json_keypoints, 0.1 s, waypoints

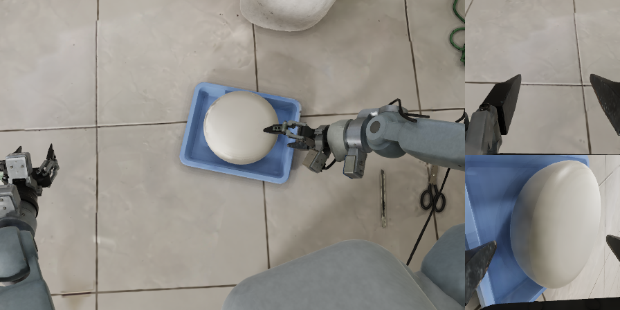R 416 -180 84, 43 66 -62, 34 51 79, 101. L 546 332 228, 78 -21 -58, -27 -96 -2, 64. Camera 94 56 1453, 23 -9 -97, -36 -93 0
{"right": {"points": [364.7, -259.1, 158.2, 395.1, -210.9, 36.4, 437.0, -148.8, 131.9]}, "left": {"points": [452.1, 357.2, 298.1, 534.7, 291.5, 227.3, 557.7, 372.5, 228.9]}}

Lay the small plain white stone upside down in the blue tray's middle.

{"right": {"points": [337.3, -300.6, 258.5, 368.3, -251.8, 137.2, 409.6, -190.3, 232.8]}, "left": {"points": [451.8, 356.6, 297.6, 534.7, 291.0, 227.0, 557.7, 371.4, 229.0]}}
